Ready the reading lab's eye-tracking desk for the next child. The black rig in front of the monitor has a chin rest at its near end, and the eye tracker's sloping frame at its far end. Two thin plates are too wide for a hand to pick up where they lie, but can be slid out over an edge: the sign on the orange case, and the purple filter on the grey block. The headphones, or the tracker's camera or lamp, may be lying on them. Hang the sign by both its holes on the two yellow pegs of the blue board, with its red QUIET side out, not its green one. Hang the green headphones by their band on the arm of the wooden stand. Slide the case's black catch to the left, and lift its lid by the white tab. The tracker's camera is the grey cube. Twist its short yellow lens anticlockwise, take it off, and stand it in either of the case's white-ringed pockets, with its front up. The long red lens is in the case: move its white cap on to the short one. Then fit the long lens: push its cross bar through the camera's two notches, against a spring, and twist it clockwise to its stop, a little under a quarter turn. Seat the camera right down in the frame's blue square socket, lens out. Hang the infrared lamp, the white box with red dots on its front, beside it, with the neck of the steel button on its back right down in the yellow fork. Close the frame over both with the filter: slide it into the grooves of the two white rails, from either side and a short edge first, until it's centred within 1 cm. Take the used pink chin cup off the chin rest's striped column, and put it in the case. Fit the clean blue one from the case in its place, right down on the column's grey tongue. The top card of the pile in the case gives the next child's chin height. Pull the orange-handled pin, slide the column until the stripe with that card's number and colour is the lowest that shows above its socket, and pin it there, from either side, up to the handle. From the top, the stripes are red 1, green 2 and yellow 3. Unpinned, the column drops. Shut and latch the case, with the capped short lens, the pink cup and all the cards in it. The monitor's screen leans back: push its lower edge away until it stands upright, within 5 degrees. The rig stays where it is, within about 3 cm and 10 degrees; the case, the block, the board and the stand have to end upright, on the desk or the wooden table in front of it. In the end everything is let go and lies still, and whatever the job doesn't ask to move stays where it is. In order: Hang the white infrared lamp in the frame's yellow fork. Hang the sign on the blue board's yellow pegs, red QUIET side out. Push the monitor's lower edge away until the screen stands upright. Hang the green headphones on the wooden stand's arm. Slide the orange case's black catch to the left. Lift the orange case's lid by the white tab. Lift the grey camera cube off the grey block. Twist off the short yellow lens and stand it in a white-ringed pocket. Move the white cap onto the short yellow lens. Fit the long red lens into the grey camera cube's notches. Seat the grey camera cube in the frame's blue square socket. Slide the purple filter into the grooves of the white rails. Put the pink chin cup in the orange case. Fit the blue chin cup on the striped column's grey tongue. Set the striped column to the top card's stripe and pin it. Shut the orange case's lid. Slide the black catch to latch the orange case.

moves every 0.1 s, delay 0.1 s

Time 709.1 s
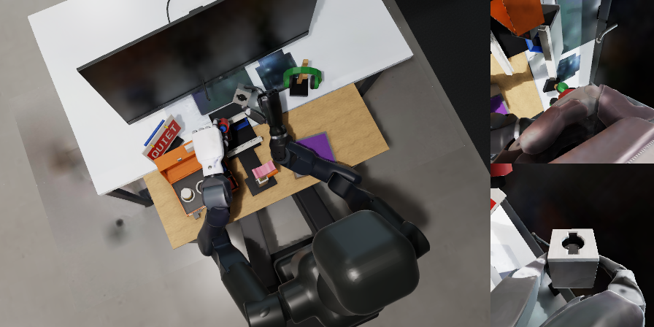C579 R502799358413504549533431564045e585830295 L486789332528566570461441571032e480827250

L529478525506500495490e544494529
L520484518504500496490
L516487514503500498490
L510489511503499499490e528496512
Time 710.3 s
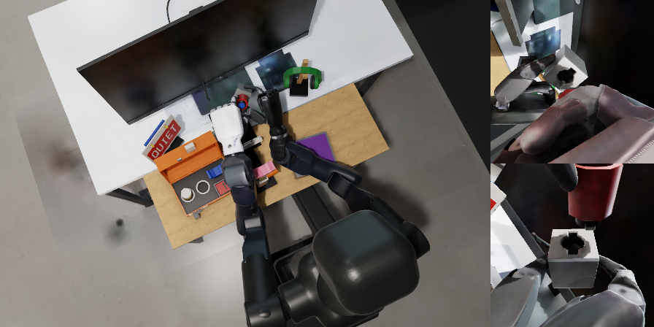C579 R502799358413504549533431564045e585830295 L499782345530557576456437564032e508825264

L500503501
hold
hold
hold
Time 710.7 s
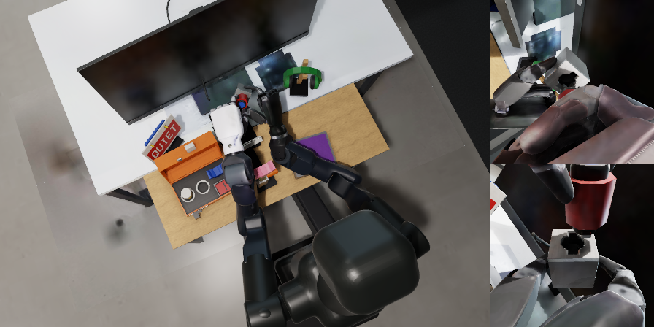C579 R502799358413504549533431564045e585830295 L499784346531557576456438564032e508825263

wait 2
L498503501
L497505501499501499490
L497507501
L498505501
L499503500
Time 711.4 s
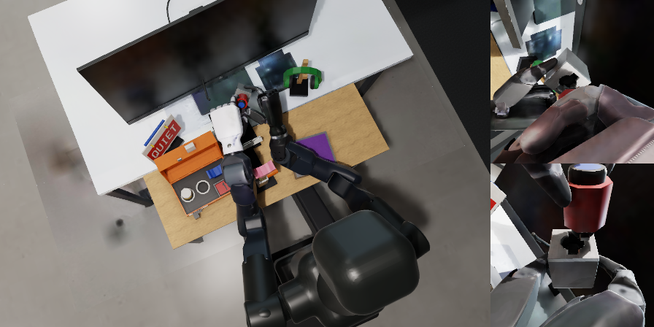C579 R502799358413504549533431564045e585830295 L499785347532557576456438565032e508826263

hold
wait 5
L499501500499500500490
L498502501498499501490
L497502501
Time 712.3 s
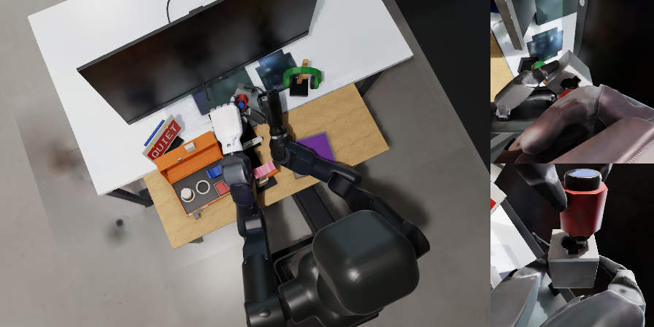C579 R502799358413504549533431564045e585830295 L499786347532557576456439565032e508826263

L497501501498498502490
L498500500
Le505498502
Le505499502
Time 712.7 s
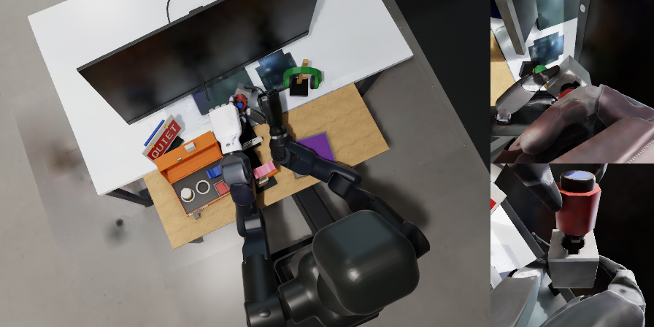C579 R502799358413504549533431564045e585830295 L497787347530559575456439566032e508826263

hold
hold
hold
hold
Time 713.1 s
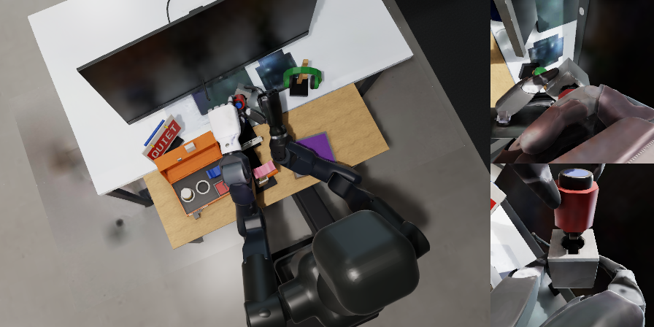C579 R502799358413504549533431564045e585830295 L497786347529560575455439566032e508825263

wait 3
R497499499
R495498499
R495498498
R497498499e494502495
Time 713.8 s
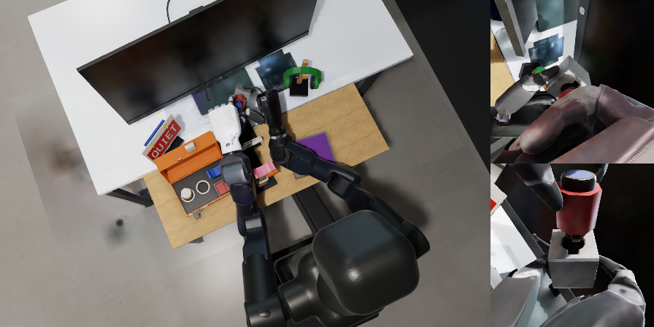C579 R501799358413504549533431564045e584830294 L497786347529560575455439566032e508825263

R498499499e495502495
hold
R499501499
hold
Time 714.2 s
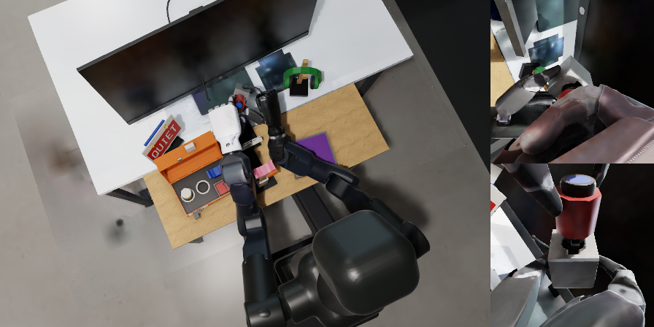C579 R500799358413504549533431564045e583830293 L497786347529560575455439566032e508825263

hold
R500500498
R500499497
R500496496
R500494496e494504491
R500494497e492505489
R500495497
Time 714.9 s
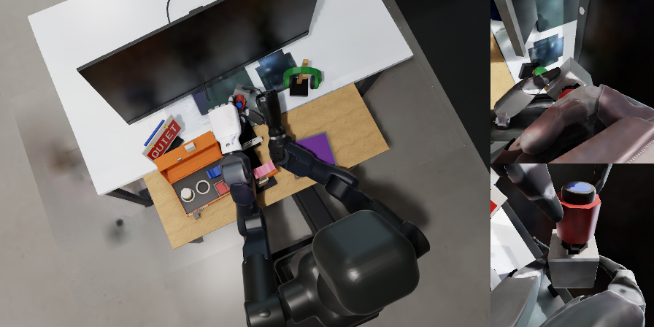C579 R500797357413505549532430564045e583831292 L497786347529560575455439566032e508825263

R499494494
R499492492
R498493493e494504491
R498495494e494503492
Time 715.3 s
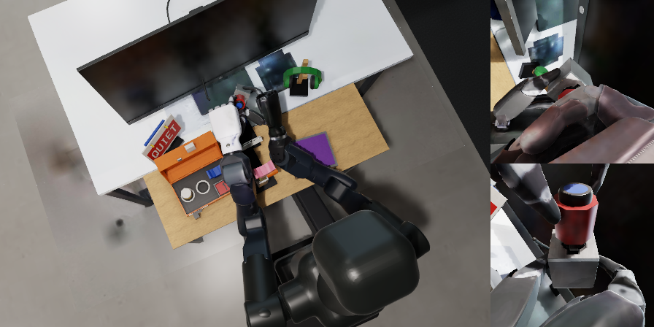C579 R501797356414506550532431565045e581832290 L497786346529559575456439566032e509825263

R497495494
R497495494
R497494494
R497494494
R498495495
R497495495
R497495495
R497495495
R497495495
R497495495
R497496495
R497496495
R497496495
R497495495
R498499498
R499503501
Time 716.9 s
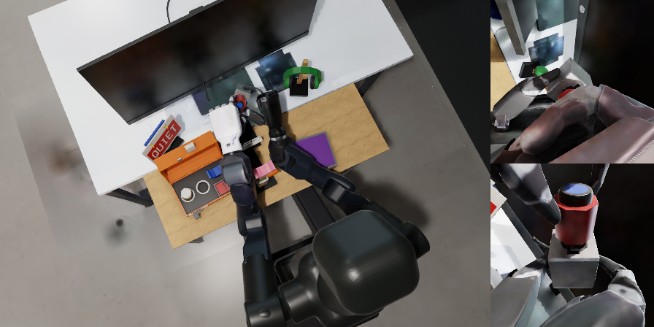C579 R501797356414506550533432565045e580833288 L497786346529559575456439566032e509825263

R499503502
R499501499500501501490e492503490
R499499497500502502490e489504486
R498498495499500501490
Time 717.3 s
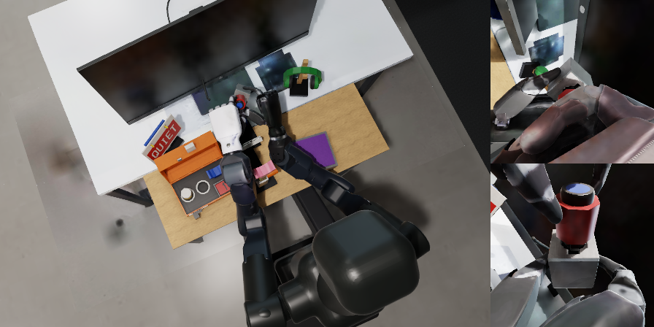C579 R501797357414504550534431564045e579833287 L497786347529559575456439566032e509825263

R498496494499496498490
R498494493500497498490
R498493492502499500490e494503491
R497494492e492502490
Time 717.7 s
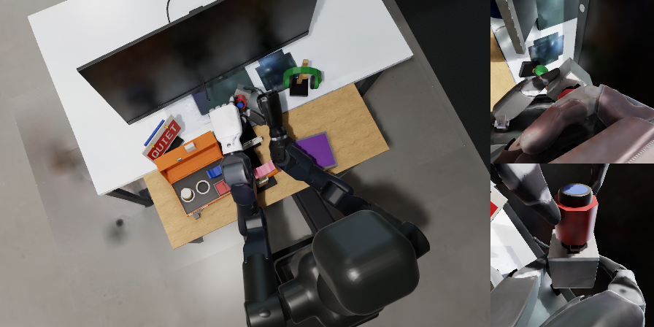C579 R501797356414507550532431565045e578834285 L498786346530559575456439566032e509825263

R496495492500499503490
R495495492
R495495493
R495494493 L499501501
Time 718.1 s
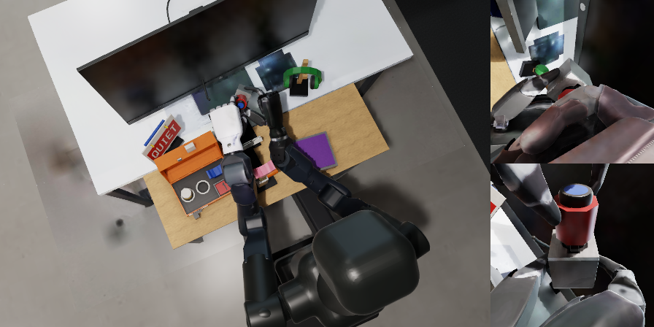C579 R502797356414506551534432565045e577835283 L498786346530559575456439566032e509825263

R495494493502498501490
R495495493502498501490
R495495493
R495494493502498501490
R495494493502498501490
R495495493
R495494493
R495494493502498501490
R495498496
R496501499
R496502501
R496503502
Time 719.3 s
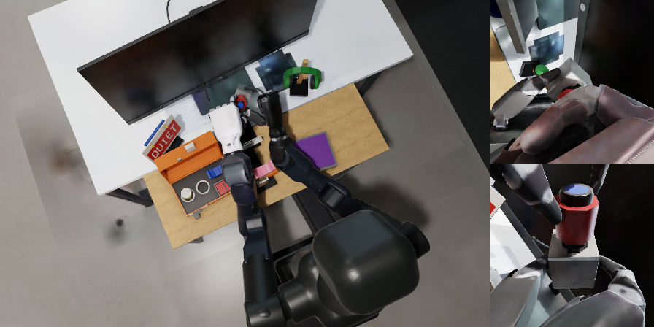C579 R501797356414505551534432565045e577835283 L498786347530559575456439566032e509825263

R498504503
R498506502e497501497
R498508501e497501495
R499508501
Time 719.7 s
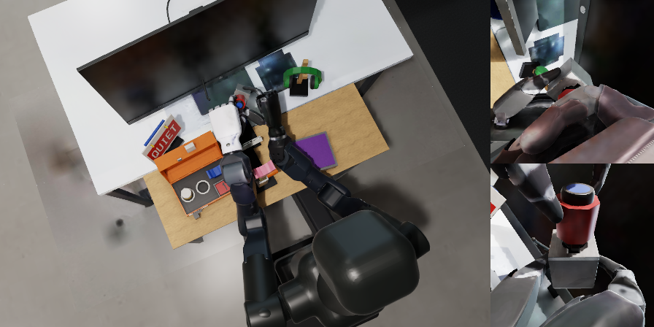C579 R501797357413503550534431563045e576834283 L497787347529560575455439566032e509825263

R499507501
R499506501
R499506501
R499506501
R499505501
